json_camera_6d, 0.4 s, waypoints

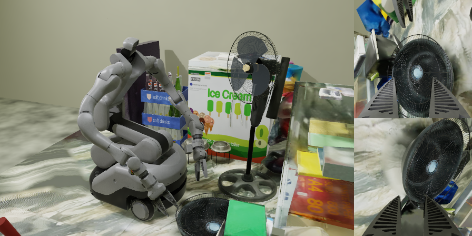R -27 502 1695, 61 79 9, 78 -61 9, 59. L 150 360 1892, 8 91 -41, -42 40 81, 88. Base. Head 19 21. Camera 1312, 0 -94 -34
{"right": {"position": [-0.027, 0.502, 1.695], "rotation": [-0.129, -0.012, 0.992, 0.784, -0.613, 0.094], "gripper": 0.059}, "left": {"position": [0.150, 0.360, 1.892], "rotation": [-0.905, -0.105, -0.412, -0.417, 0.402, 0.815], "gripper": 0.088}, "base": [0.000, 0.000, 0.000], "head": [0.326, 0.359]}

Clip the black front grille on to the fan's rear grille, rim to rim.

{"right": {"position": [-0.028, 0.502, 1.695], "rotation": [-0.129, -0.013, 0.992, 0.785, -0.613, 0.094], "gripper": 0.060}, "left": {"position": [0.157, 0.394, 1.986], "rotation": [-0.958, 0.007, -0.287, -0.280, 0.203, 0.938], "gripper": 0.088}, "base": [0.000, 0.000, 0.000], "head": [0.326, 0.359]}
